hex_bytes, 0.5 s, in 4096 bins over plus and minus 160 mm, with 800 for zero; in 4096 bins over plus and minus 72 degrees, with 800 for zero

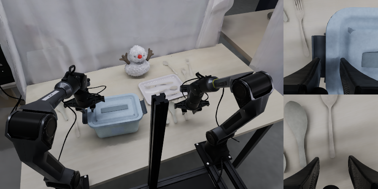R 231 779 624, -1 98 19, 100 -1 9, 44. L -242 682 560, -4 98 20, 98 0 20, 30. Camera 838, 0 72 69, 100 0 0

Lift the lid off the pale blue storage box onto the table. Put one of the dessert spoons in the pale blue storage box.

7FE8058018048068028D78008008008057FE800B4D
